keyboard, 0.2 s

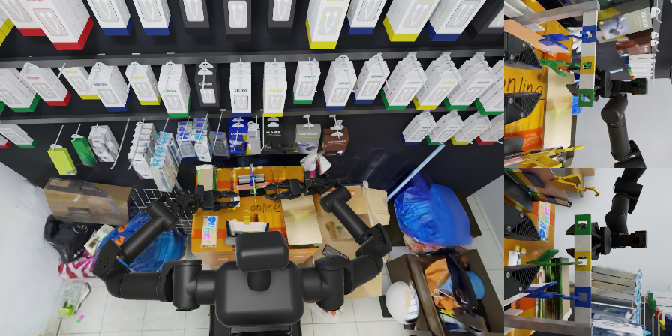R 74 1138 506, -99 11 -10, -10 1 99, 30. L -66 1127 460, 95 26 18, 19 0 -98, 30. Camera 1275, 0 88 48, 100 0 0

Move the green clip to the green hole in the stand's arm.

R> a22 f8 s1 x1
